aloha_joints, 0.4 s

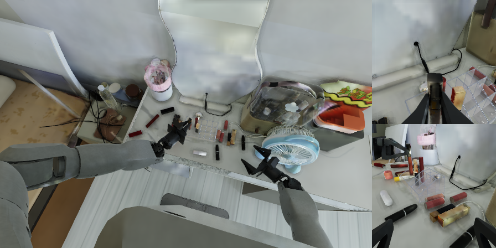R joints 9 -21 12 67 -18 34 56, 429 -158 95, 49 87 -6, 87 -49 0, 89. L joints 20 46 -79 -81 45 -34 -21, 493 155 118, 88 -45 -18, -45 -89 0, 14. Torso joints -67. Base. Head 15 66. Camera 142 72 931, 39 10 -92, 26 -96 0
[0.340, 0.807, -1.371, -1.420, 0.782, -0.597, -0.368, 0.15, 0.165, -0.359, 0.210, 1.164, -0.320, 0.593, 0.971, 0.99, -0.067, 0.000, 0.000, 0.000, 0.266, 1.153]

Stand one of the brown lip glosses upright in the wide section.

[0.354, 0.787, -1.362, -1.375, 0.806, -0.595, -0.322, 0.09, 0.165, -0.359, 0.210, 1.164, -0.320, 0.593, 0.971, 0.99, -0.067, 0.000, 0.000, 0.000, 0.266, 1.153]
